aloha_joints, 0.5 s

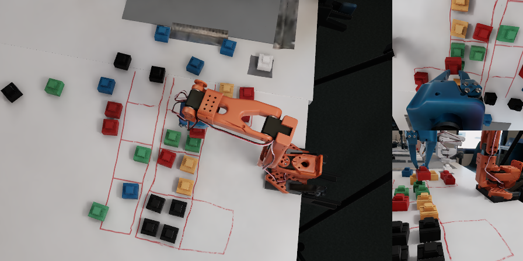R joints 12 1 3 89 17, 194 -46 81, -3 -2 -100, 100 3 -3, 15. Camera 150 212 896, 4 -29 -96, -99 -15 0
[0.213, 0.021, 0.054, 1.554, 0.291, 0.13]

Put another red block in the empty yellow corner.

[0.562, -0.103, 0.234, 1.494, 0.639, 0.00]
